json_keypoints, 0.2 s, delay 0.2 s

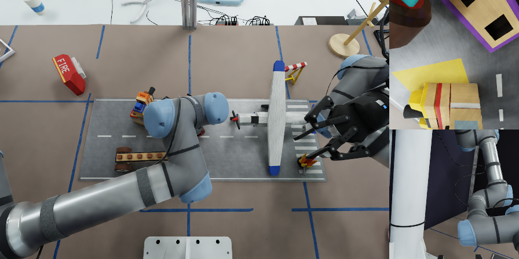R 328 -244 315, -44 89 -12, 88 45 11, 40. L 504 133 56, 22 67 -71, -95 31 -1, 32. Camera 226 -18 691, 35 -1 -94, -1 -100 1
{"right": {"points": [380.8, -350.7, 330.2, 301.6, -257.5, 312.0, 354.4, -230.5, 318.8]}, "left": {"points": [476.6, 52.9, 141.4, 478.6, 141.1, 56.0, 528.4, 125.2, 56.7]}}

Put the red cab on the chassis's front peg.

{"right": {"points": [380.8, -350.7, 330.3, 301.4, -257.6, 312.1, 354.6, -230.3, 318.9]}, "left": {"points": [472.3, 57.3, 188.6, 483.0, 138.7, 100.5, 502.6, 134.9, 101.6]}}
